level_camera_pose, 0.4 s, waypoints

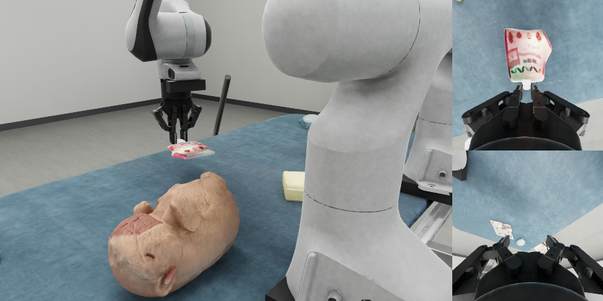R 229 77 991, 5 88 47, -99 0 10, 85. L -125 262 910, 1 100 -1, -87 0 -49, 17. Camera 346, 0 31 95, 100 0 0
R557519498505588547401500510085 L469565478501600499413500451017

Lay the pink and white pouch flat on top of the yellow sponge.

L505564459500600499436500423000
